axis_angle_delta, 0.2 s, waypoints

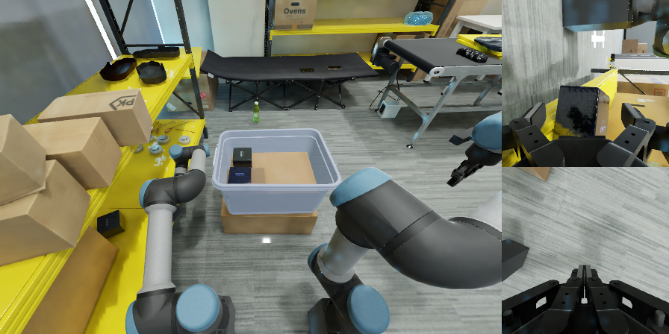R 334 -589 703, 0 0 -100, 43 -90 0, 1. L 543 526 276, -95 -5 -32, -32 -1 95, 85. Camera -120 77 1240, 69 3 -72, 2 -100 -2

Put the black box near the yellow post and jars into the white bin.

right position: 0.0 0.0 0.0; gripper: 0.0
left position: -1.4 -0.1 -1.7; rotation: 0.54 0.78 -0.32 1.1; gripper: 8.5
